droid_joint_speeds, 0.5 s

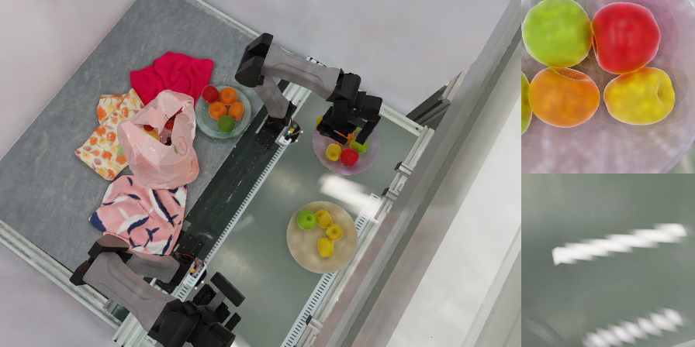R joints 2 64 72 -84 4 -82, 193 -353 202, 25 -6 -97, 96 -11 26, 74. L joints 14 66 59 -71 4 17, 167 348 125, 21 -2 -98, -5 -100 1, 58. Camera 170 -58 1053, -10 16 -98, 84 55 0

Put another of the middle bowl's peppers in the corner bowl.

[0.00, 0.00, 0.00, 0.00, 0.00, 0.00, 0.00, -0.05, 0.10, -0.26, 0.32, -0.05, -0.11, 0.32]
